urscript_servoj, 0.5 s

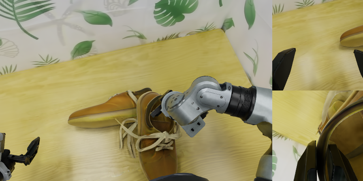R joints -101 -56 71 -5 -38 -57 70, 310 -89 155, 44 -4 -90, -43 86 -25, 10. L joints -7 68 42 -19 -50 69 -35, 287 291 182, 76 -28 -59, -34 -94 0, 81. Camera 110 43 731, 40 -9 -91, -23 -97 0
servoj([-1.7631, -0.9748, 1.2460, -0.0955, -0.6553, -0.9913, 1.2143]) # right
rq_move(225) # right
servoj([-0.1195, 1.1881, 0.7267, -0.3256, -0.8754, 1.2063, -0.6063]) # left
rq_move(1) # left

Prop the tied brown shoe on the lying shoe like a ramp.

servoj([-1.7764, -0.8443, 1.3177, -0.2558, -0.6814, -0.7731, 1.3739]) # right
rq_move(255) # right
